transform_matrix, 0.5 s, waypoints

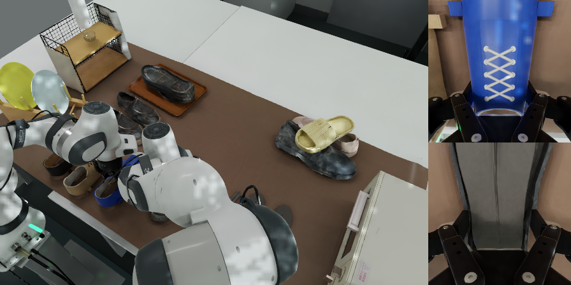R 326 -3 26, -1 0 -100, 8 -100 0, 75. L 261 183 27, -15 -1 -99, 8 -100 0, 70. Camera -6 -375 965, 51 31 -80, 52 -85 1
right matrix: 0.997 0.080 -0.009 0.326 0.080 -0.997 0.004 -0.003 -0.008 -0.004 -1.000 0.026; gripper: 0.075
left matrix: 0.985 0.082 -0.153 0.261 0.081 -0.997 -0.013 0.183 -0.153 0.001 -0.988 0.027; gripper: 0.070

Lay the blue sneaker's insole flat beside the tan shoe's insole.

right matrix: 0.997 0.073 -0.004 0.327 0.073 -0.997 0.001 -0.002 -0.004 -0.001 -1.000 0.027
left matrix: 0.985 0.082 -0.153 0.261 0.082 -0.997 -0.012 0.183 -0.153 0.000 -0.988 0.027; gripper: 0.031
